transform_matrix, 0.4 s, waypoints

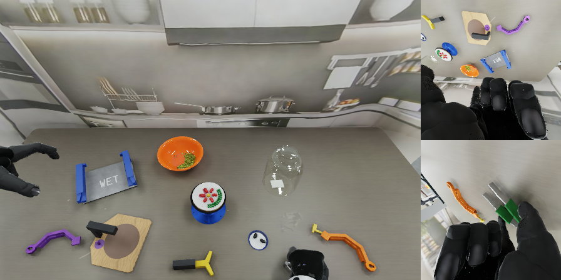R 304 -268 19, 0 -11 -99, -89 46 -5, 40, tips -26 -127 178, -28 -184 179, -13 -137 112, 1 -131 102, 13 -132 90. L 370 332 311, -4 -62 -78, 93 27 -27, 94, tips -39 102 184, -38 216 180, 2 139 117, 13 138 106, 27 128 86. Camera 118 -33 696, 71 2 -70, 2 -100 -1
right matrix: -0.460 -0.888 -0.004 0.304 -0.882 0.457 -0.113 -0.268 0.102 -0.049 -0.994 0.019; gripper: 0.040; thumb: -0.026 -0.127 0.178; index: -0.028 -0.184 0.179; middle: -0.013 -0.137 0.112; ring: 0.001 -0.131 0.102; little: 0.013 -0.132 0.090
left matrix: -0.376 0.926 -0.041 0.370 0.733 0.270 -0.625 0.332 -0.567 -0.265 -0.780 0.311; gripper: 0.094; thumb: -0.039 0.102 0.184; index: -0.038 0.216 0.180; middle: 0.002 0.139 0.117; ring: 0.013 0.138 0.106; little: 0.027 0.128 0.086

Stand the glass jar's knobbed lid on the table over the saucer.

right matrix: -0.511 -0.860 0.013 0.317 -0.857 0.508 -0.080 -0.268 0.062 -0.052 -0.997 0.090; gripper: 0.044; index: -0.027 -0.184 0.179
left matrix: -0.374 0.926 -0.042 0.370 0.733 0.268 -0.626 0.332 -0.568 -0.265 -0.779 0.311
